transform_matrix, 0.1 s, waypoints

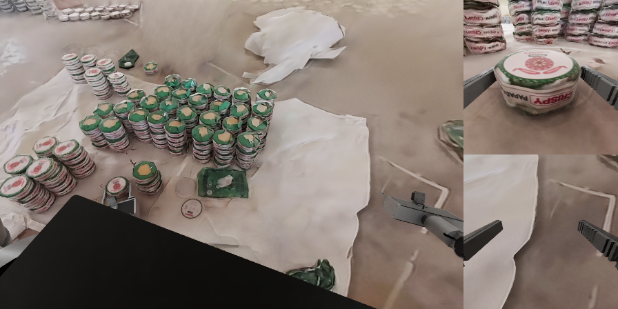R 657 -386 162, 75 1 -67, 2 -100 1, 92. L 413 642 24, 76 61 -20, 63 -78 0, 92. Base. Head 20 52. Camera 142 23 848, 58 22 -78, 34 -94 -1
right matrix: 0.665 0.022 0.746 0.657 0.024 -1.000 0.009 -0.386 0.746 0.012 -0.666 0.162; gripper: 0.092
left matrix: 0.150 0.627 0.764 0.413 0.125 -0.779 0.614 0.642 0.981 0.003 -0.196 0.024; gripper: 0.092
base: 0.000 0.000 0.000
head: 0.348 0.907

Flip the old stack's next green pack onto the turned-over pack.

right matrix: 0.666 0.021 0.745 0.657 0.022 -1.000 0.008 -0.386 0.745 0.011 -0.667 0.162
left matrix: 0.158 0.626 0.764 0.389 0.130 -0.780 0.612 0.620 0.979 0.002 -0.204 0.033
head: 0.346 0.906
